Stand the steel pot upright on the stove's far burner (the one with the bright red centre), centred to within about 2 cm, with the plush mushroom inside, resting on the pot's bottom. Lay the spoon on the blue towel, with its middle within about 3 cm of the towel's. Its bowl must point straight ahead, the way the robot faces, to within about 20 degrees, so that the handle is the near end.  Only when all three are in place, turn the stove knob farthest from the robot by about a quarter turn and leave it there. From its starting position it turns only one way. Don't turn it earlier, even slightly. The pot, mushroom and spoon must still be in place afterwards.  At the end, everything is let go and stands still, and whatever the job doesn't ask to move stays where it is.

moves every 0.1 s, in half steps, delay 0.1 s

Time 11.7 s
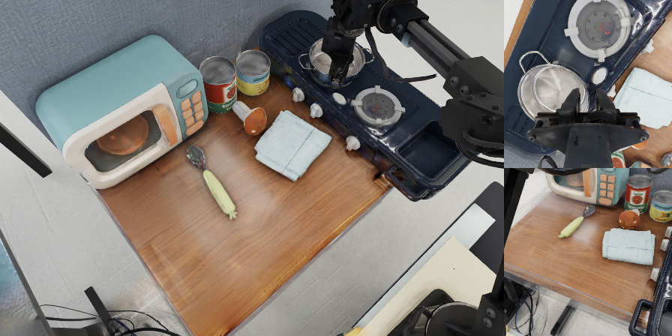C562 R536615355501600505469505405024

R426464483505512511511
R426478483504512509500
R421490481502518510500
R423494481502512510500
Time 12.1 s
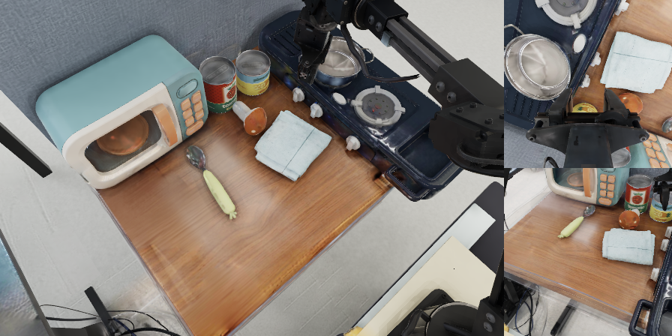C562 R522609352496600509452506412044

R427512481503514512500
R430530482504520514500
R451524485500512509500
R457526483499508507500
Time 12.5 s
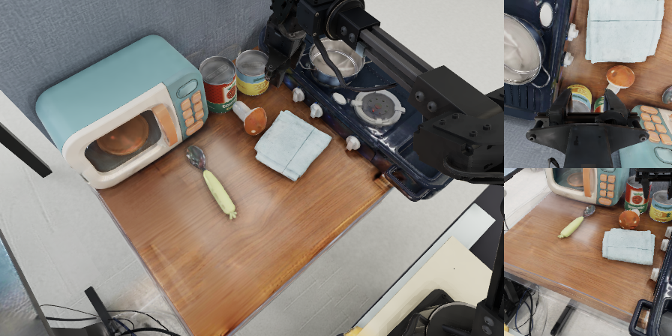C562 R510610350490598515440506420044

R459532488500512509500
R462532484499510507500
R466530485498506505500
R472522487498504505500
